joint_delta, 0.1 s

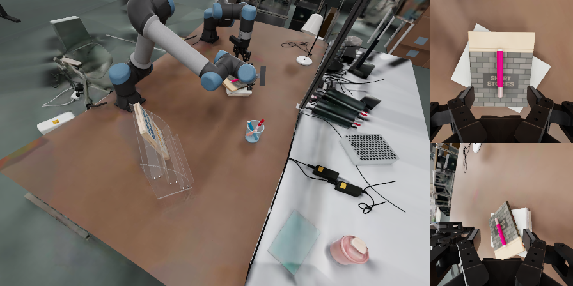R joints -181 -61 82 -100 -36 -29, 645 -207 236, -11 81 -57, 32 -51 -80, 59. L joints -238 -54 66 -101 -90 62, 506 -12 197, 0 0 -100, -87 50 0, 72. Camera 861 -1165 856, -23 57 -79, 89 45 7

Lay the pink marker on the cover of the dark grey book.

done
